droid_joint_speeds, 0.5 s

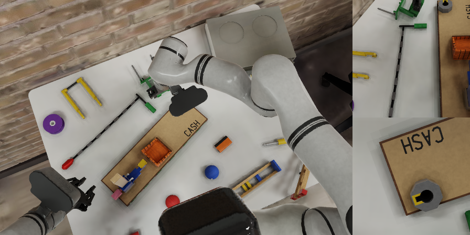R joints 79 107 -136 -33 -107 -65 34, 454 -69 55, 18 2 -98, -13 99 0, 43. L joints 2 -95 83 126 118 94 -139, 264 209 138, 31 -39 -87, -88 -47 -11, 25. Camera 116 27 990, 25 -11 -96, -39 -92 0

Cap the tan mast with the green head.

[0.01, -0.14, 0.03, -0.21, 0.03, -0.14, 0.12, 1.00, 0.00, 0.00, 0.00, 0.00, 0.00, 0.00, 0.00, 0.60]
